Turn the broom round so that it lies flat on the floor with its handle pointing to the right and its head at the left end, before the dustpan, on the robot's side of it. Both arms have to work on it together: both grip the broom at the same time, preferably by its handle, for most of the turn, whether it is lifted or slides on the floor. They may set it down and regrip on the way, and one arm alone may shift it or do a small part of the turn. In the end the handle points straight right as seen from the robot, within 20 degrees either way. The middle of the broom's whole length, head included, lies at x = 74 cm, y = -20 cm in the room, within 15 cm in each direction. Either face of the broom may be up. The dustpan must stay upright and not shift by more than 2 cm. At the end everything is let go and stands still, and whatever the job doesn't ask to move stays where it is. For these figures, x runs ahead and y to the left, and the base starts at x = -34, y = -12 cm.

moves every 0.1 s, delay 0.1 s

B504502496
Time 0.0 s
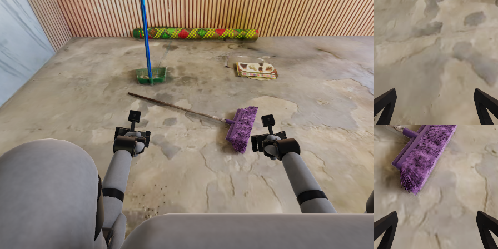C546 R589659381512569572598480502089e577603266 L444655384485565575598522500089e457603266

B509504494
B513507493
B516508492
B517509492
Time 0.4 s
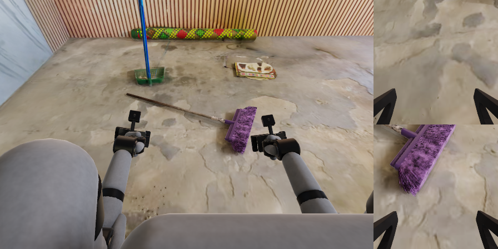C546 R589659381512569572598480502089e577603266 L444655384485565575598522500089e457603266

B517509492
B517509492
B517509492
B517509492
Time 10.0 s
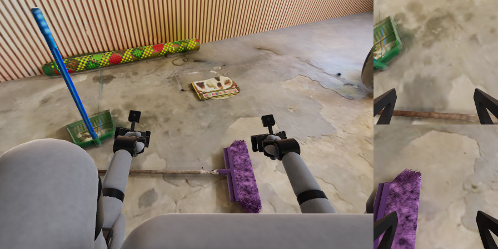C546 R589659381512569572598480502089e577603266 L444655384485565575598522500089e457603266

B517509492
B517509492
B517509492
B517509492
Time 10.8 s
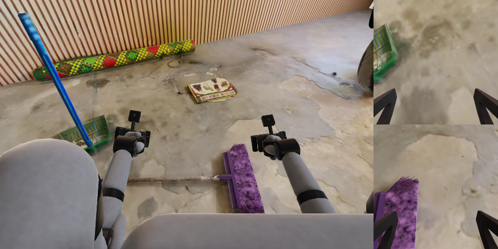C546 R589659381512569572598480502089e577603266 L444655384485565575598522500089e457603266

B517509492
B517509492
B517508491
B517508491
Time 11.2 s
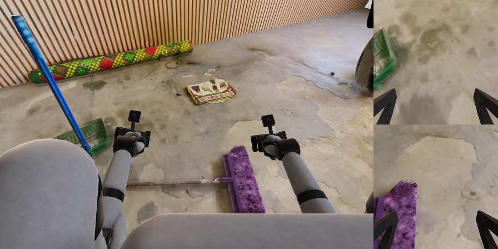C546 R589659381512569572598480502089e577603266 L444655384485565575598522500089e457603266

B517508492
B517508492
B517508492
B517508492
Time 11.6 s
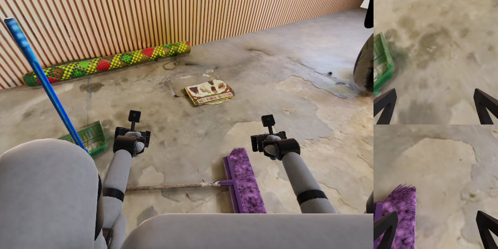C546 R589659381512569572598480502089e577603266 L444655384485565575598522500089e457603266

B517508492
B517508492
B517508491
B518508491
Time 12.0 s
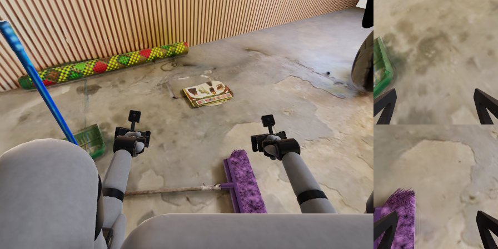C546 R589659381512569572598480502089e577603266 L444655384485565575598522500089e457603266

B518507491
B518507492
B513505495
B508503497
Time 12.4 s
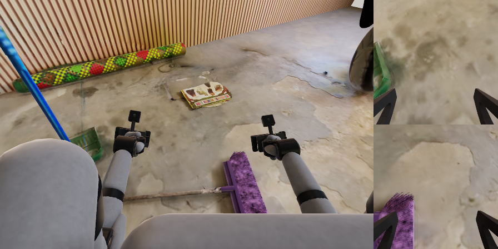C546 R589659381512569572598480502089e578603265 L444655384485565575598522500089e457603266

hold
hold
hold
R500507500e500507500 L500507500e500507500
R500514500e500514500 L500514500e500514500
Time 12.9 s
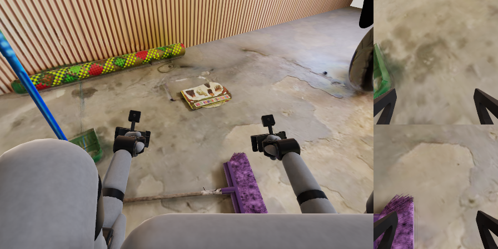C546 R589659381512569572598480502089e577604266 L444655384485565575598522500089e457604266

R500520500e500520500 L500520500e500520500
R500522500e500522500 L500522500e500522500
R500522500e500522500 L500522500e500522500
R500522500e500522500 L500522500e500522500
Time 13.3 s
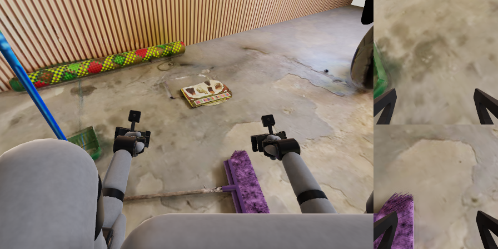C546 R589659381512569572598480502089e577603266 L444655384485565575598522500089e457603266

R500522500e500522500 L500522500e500522500
R500522500e500522500 L500522500e500522500
R500522500e500522500 L500522500e500522500
R500522500e500522500 L500522500e500522500
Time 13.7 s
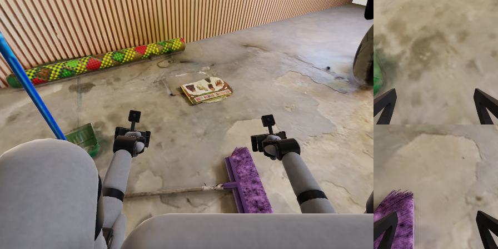C546 R589659381512569572598480502089e577603266 L444655384485565575598522500089e457603266

R500522500e500522500 L500522500e500522500
R500522500e500522500 L500522500e500522500
R500522500e500522500 L500522500e500522500
R500522500e500522500 L500522500e500522500
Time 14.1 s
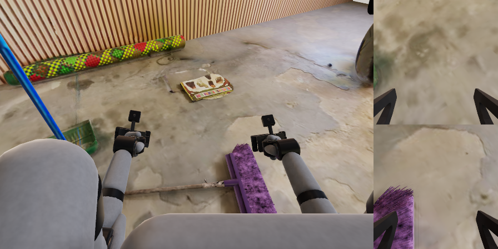C546 R589659381512569572598480502089e577603266 L444655384485565575598522500089e457603266

R500522500e500522500 L500522500e500522500
R500522500e500522500 L500522500e500522500
R500516500e500516500 L500516500e500516500
R500510500e500510500 L500510500e500510500
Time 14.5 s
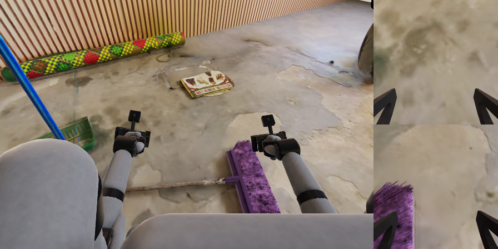C546 R589659381512569572598480502089e577603266 L444655384485565575598522500089e457603266

R500505500e500506500 L500506500e500506500
R500504500e501505500 L499505500e499505500
R500505500e501506500 L499504500e499506500
R499505500e501507500 L500504500e499507499
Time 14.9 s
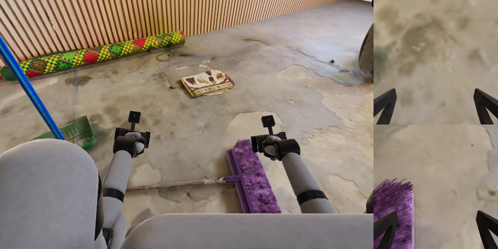C546 R589660381513569571598480502089e577603266 L444656384485565575598522500089e457603266

R500504501e500506500 L500505500e499506500
R500502501e500505500 L500503500e500505500
R500503501e501505500 L500503500e500505500
R499504501e501506500 L500504500e499506500
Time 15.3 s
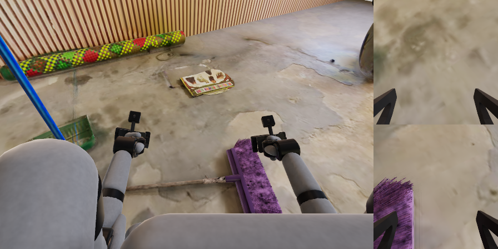C546 R589660381513569571598480502089e577603266 L444656384485565575598522500089e457604266

R499504500e501507500 L499504500e499506500
R500503501e501506500 L500505500e499506500
R500503501e500504500 L501503501e500505500
R500503501e500505500 L500503500e500505500
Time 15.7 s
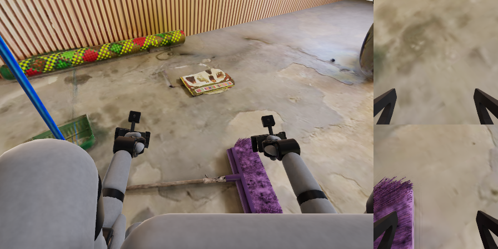C546 R589660381512569571598480502089e577603266 L444656384485565575598522500089e457603266

R500502501e500504500 L500502500e499504500
Re501504500 Le499504500
Re501504500 Le499504500
Re501504500 Le499504500
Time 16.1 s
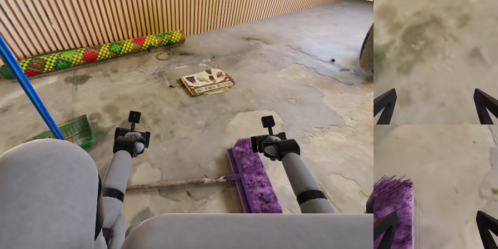C546 R589661381512569571598480502089e577603266 L444656384485565575598522500089e457603266

Re501504500 Le499504500
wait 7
R495502497499497500478 L501503497498503500478
R489502494498494499478 L503504494496506501478
R480503490496488499489 L505506489492510502488
R476506485494485498500 L505506485490513503500
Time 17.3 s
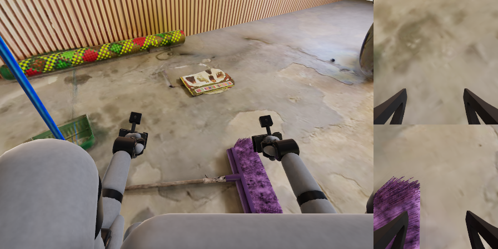C546 R584660381507570572598481508065e579603265 L446658382489567573597522494065e455603266

R475508481493483497500 L504506482488516504500
R471507481493481497500 L504507480487517504500
R470507480493480497500 L503506481487517504500
R471506481493481497500 L503505481487518504500
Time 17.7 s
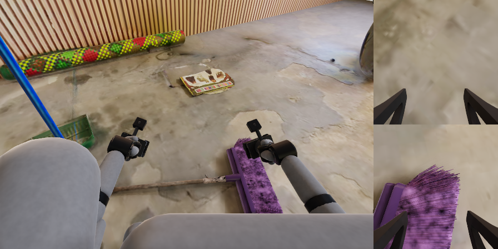C546 R571662374491575565592482534067e585601262 L449662374502579561593522469065e445599264

R471504483493481497500 L504505481487518504500
R471500486494480497500 L503504481487517505500
R472500486495480496500 L503505481487517505500
R473501485494481496500 L502505481487517504500
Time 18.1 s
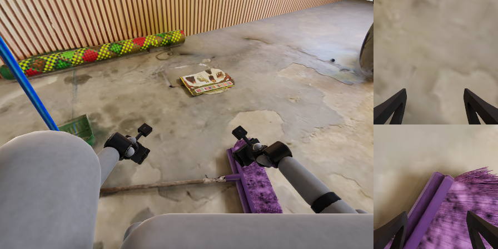C546 R557665366476582552578485560067e591597263 L453665366512589544580517443065e436591266

R471502485494481497500 L501505482487517504500
R471501487494481497500 L499507481486517505500
R473502486494481497500 L501506482487517504500
R473503486494481497500 L502504483488517504500
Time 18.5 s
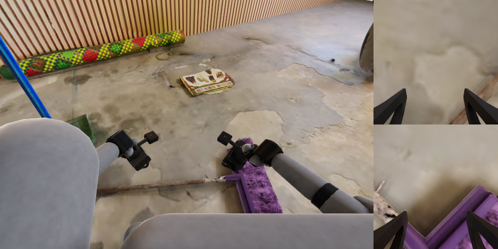C546 R543666359465587536558490581067e593592268 L456668357516596521563507423065e431583271

R473502487495480497500 L501504483487517504500
R472502487495481498500 L502506482487517504500
R468501487495481498500 L502505484487517504500
R465500487495480498500 L505505483487517503500
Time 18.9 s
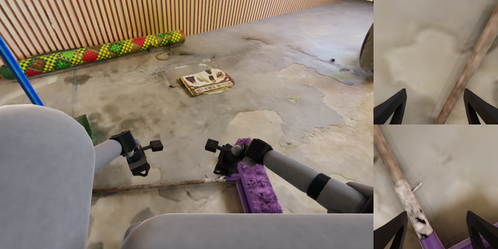C546 R532668352461590517534497594067e593588275 L457671349513599499542494409065e431576277

R465500487495480499500 L508505483487517502500
R467500489495481499500 L509505483488517502500
R472501490495483498500 L508505485489515502500
R474500491496485499500 L507505488490513502500
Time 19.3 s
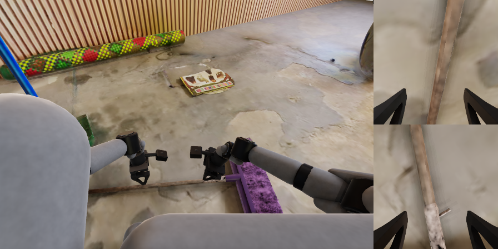C546 R519669345460592498507505600067e587585282 L459674341507597478520477405065e433573282

R480499494498489499500 L505503492493509502500
R486500496498492499500 L505502494495507501500
R493501498499496500500 L503501497497504500500
R498500501 L501501499
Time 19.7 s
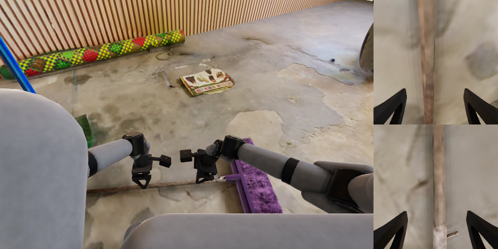C546 R511669342462592488493510599067e583584286 L461675337502595469509469405065e436573284

hold
hold
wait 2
R501507500500499499494 L501505499500500500495
R501513500500499499494 L502510498500500501495
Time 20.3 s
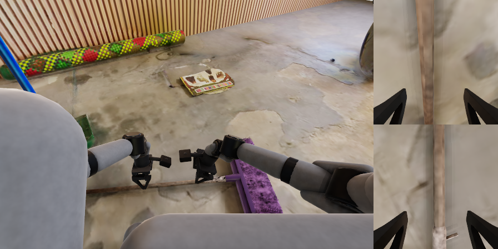C546 R511670342462592488492510599066e582584286 L461675337501595468508468406065e436573285

R501521499500500499489 L502515498500500501489
R499523499500500500493 L503517499500500500492
R498517498 L503514498
R497515497499500501492 L502511499501499500493
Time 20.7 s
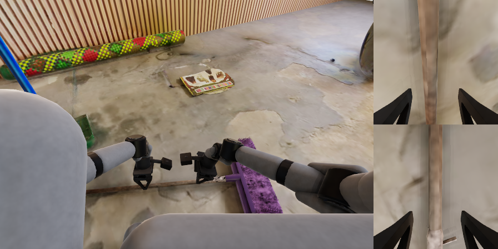C546 R512676343464592488491509599054e579586287 L461679337500595467508467406053e439575285

R497514499500500501492 L501510502501499500493
R497514499 L500511501
R498513497 L501510499
R498509498 L502507500
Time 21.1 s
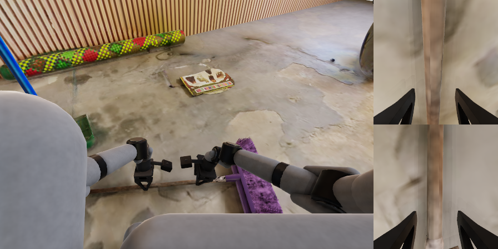C546 R512681343463592488490510599046e576587287 L461683337500595467508468406046e441577286

R497508499500500500493 L502506501501500500492
R497509499500500500493 L501506501501500500492
R498510498 L501507500
R498510497 L500508500
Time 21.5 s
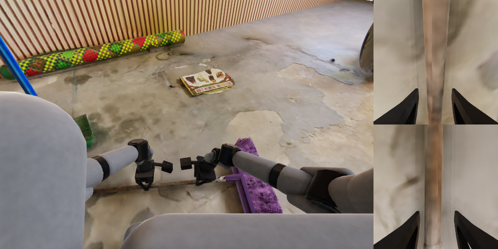C546 R512683343464592488490509599039e574588287 L461684337499595468508468406038e442578286

R498507498 L500506501
R497504498500501501461 L501504500501499500462
R497502499500501501461 L501502501501499500462
R498503499500500501476 L501502500501500500477
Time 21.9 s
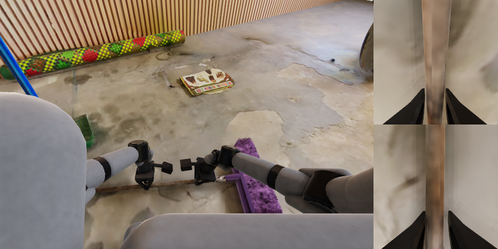C546 R512685342464592487490510599021e573588287 L461686337499595468508468405021e443579286

R499502500500500500482 L501502500500500499482
R498502500500500500482 L500502499500499500482
R498502500501500500482 L501501500500499500482
R498502500
R498502500 L502501500
R498502500 L502501500
R498502501 L502501500
R499502501 L502501500
R498502500 L501501500
R498502500
R498502501
R499502501
R498502500
R498502500
R498501501
R499502501
R499502501
R498502500
R498502500
R499502501
R499502501
R498502500
R498502500
R498501501
R499502501
R499502501
R498502500
R498502500
R504497501502501501490 L506496501501500501490
R510493502502501502490 L512491502502500501490
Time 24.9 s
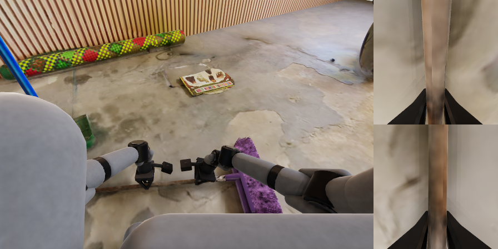C546 R512685342463592487490510599019e574588286 L461686337499595468508469405018e443579286

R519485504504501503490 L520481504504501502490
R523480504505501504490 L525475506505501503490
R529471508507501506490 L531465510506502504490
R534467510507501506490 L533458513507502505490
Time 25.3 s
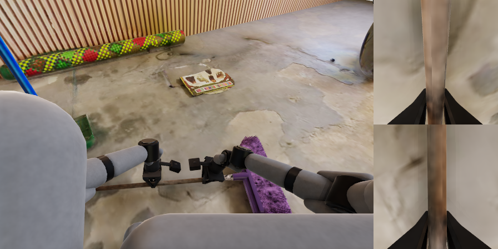C546 R521680342461592492491505599018e584586283 L470679337495596472509473404018e442577286

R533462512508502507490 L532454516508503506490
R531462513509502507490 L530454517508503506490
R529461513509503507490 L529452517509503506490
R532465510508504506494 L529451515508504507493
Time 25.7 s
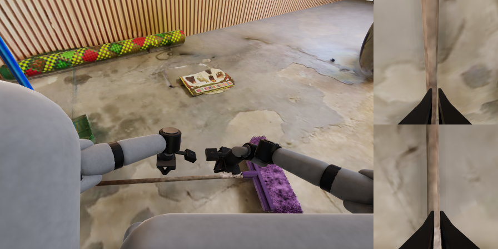C546 R532665346451587503493493600003e599579278 L482662341487597482509483402003e444570291

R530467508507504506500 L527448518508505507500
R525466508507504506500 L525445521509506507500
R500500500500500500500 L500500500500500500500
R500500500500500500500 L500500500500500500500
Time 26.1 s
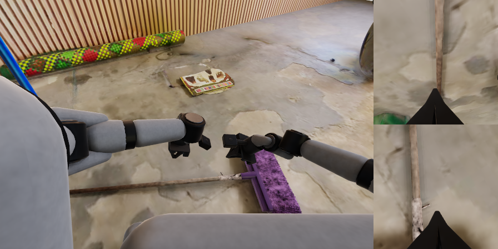C546 R542651352445582514498482598000e608571273 L492643348479597493505494400000e448561298

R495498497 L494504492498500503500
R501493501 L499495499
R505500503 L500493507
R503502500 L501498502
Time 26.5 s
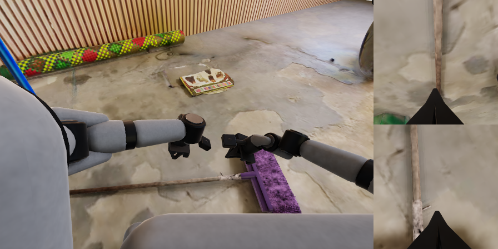C546 R540650351444582513498482598000e608572273 L490645346477597491506492400000e448561298

R502502500
R503502500
R499506499498501498540 L497507500499500498540
R496510497496500497540 L493513498497499497540
R490517494493499495540 L486524495495499495540
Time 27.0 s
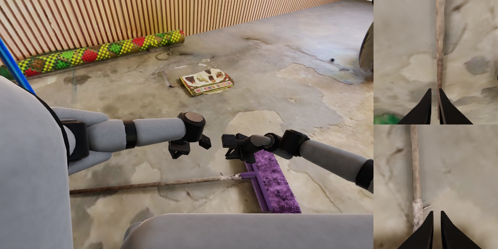C546 R540651351445582513498483599018e608572274 L491645347479597491506492400018e448561297

R484520493491498493539 L479535491493499494538
R479522492489498492525 L471542490492497494525
R478522493489498492512 L470545489491497493512
R479520495490499493500 L475541489491498493500
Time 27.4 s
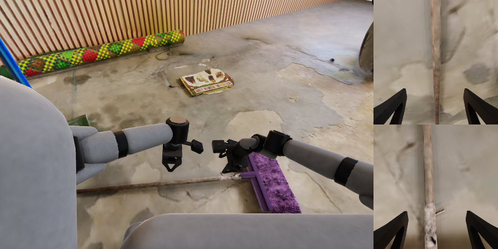C546 R535660347454589500495497600066e601575278 L485657345489598482506483402066e444568293

R482518495491499494500 L477535490492498495500
R486513497493499495500 L484526493495499496500
R489510497495499497500 L489519496497499497500
R494505499 L495510497
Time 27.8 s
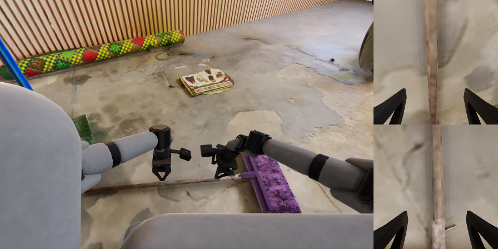C546 R529667345461591489493509599066e593579284 L478669343497596473507474404066e443573290

R498502499 L496505499
L499502500
hold
R500502499
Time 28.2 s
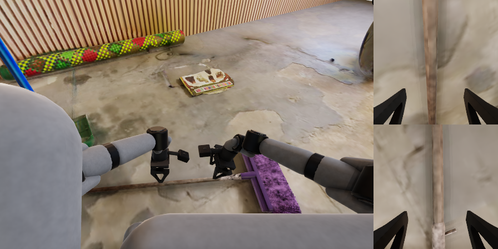C546 R528667345462591488493510599066e592579284 L476671342497596472508473404066e443574290

R500502499
hold
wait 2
R500506499500500499495 L500505498499500500494
R500511498499500499495 L500509496499500500494
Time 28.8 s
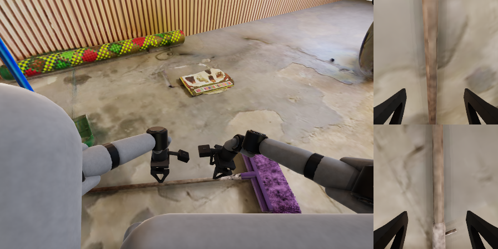C546 R528667345462592487493511599066e591579285 L476671342497596472507472404065e444574290

R499518497499500500491 L502515494499500500491
R498521498499499501494 L505519494499500500495
R497524496499499501491 L504520496499500500491
R497523497499500501494 L504518498499501500494
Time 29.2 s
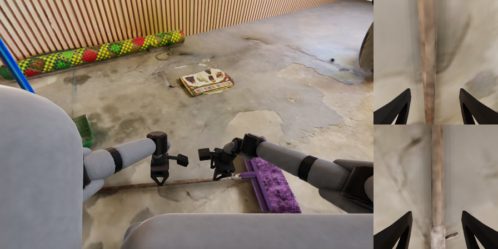C546 R529674345464592486493512599055e588581285 L476677340498595470509470405054e446576289

R495514498 L503512500
R496511499500500501495 L504510500500501500494
R497512500501499501495 L503509501500501500494
R498513500 L502510501
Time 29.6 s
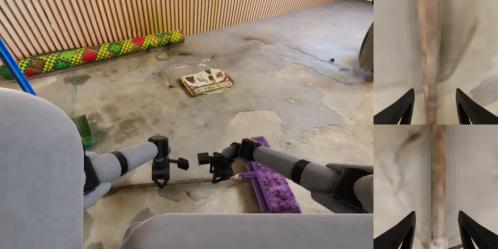C546 R529679345464592485492513599046e585584286 L476682339498595469508469405045e449579290

R498512498 L502508501
R498508499 L503505501
R497506500500500501494 L503505501500500501495
R498508500500500501494 L502506501500500501495
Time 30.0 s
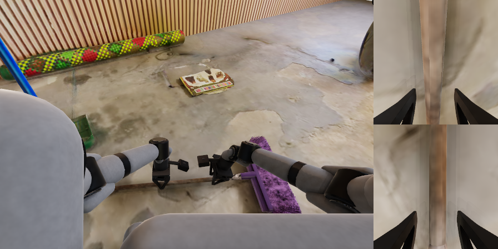C546 R529683344464592484491513599044e582585286 L476684339497595469509469405043e451580290

R498509499 L502507500
R498508499 L502506500
R498506499500500501461 L502504501500501500461
R497503499500501501461 L502501502500501500461
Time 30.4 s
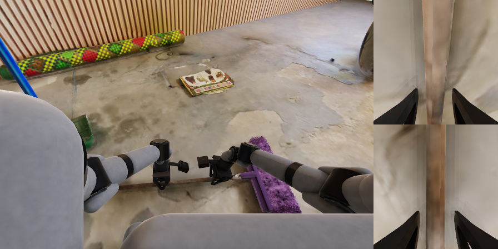C546 R529685345464592484491514599032e580586286 L476686339497595468509469405031e453581290

R498502499500501501476 L502500502500501500476
R498502500501501501483 L502500501500500500482
R498502500501500501482 L502500501501500500482
R498502500501500501482 L502500502501500500482
R498502500
R498501500
R498501500
R499502500
R499502500
R500502500
R499502499
R499502500
R504497501502501501490 L505495501501501501490
R509493502503502502490 L510488503502501502490
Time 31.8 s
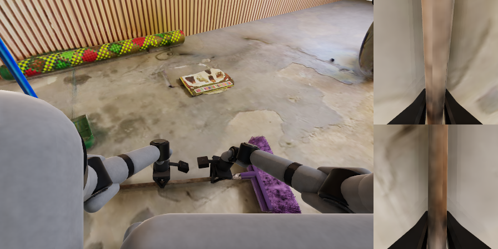C546 R529685344464592484491514599018e581586286 L476687339497595469509469405019e453581290

R516483506505502504490 L518477507504502503490
R521476507505502505490 L523470509505502504490
R525467510507502506490 L527459514507503505490
R528461511509502507490 L528452517508503506490
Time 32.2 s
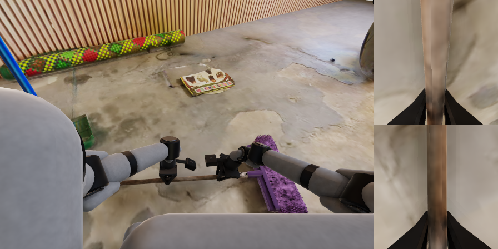C546 R536680345460591490493508599018e590583282 L484679340491596474508474404018e452578291

R526457514510503508490 L526446521509504506490
R523456514509503508490 L523445521509504507490
R518456513509504508490 L518445521508504507490
R515456513509504508490 L516445521509505508490
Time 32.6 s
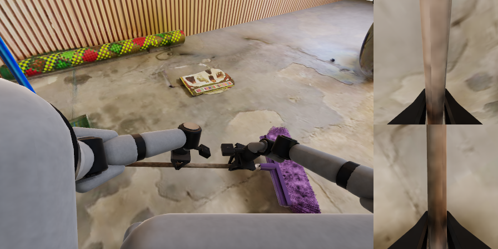C546 R546664349451587502498496600018e603576277 L494658347482597485505486401018e454569297

R509455514510505509490 L513443522509505508490
R506454514510505509490 L510442522509506508490
R501455514509505509490 L505442522508506508490e512450515
R497456513509505509490 L502443522508506509490e513447512
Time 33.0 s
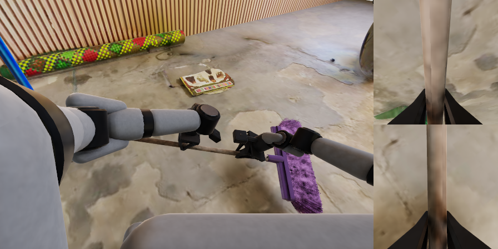C546 R550648354443580516507485599018e611569272 L498637355471596498498497400018e457555303

R492457514509506510490 L499442524509507510490
R489458513509507510490 L497442523508507510490
R481459512508507511490 L490443523507508510490
R477459512508508511490 L486443523507508511490e507449495
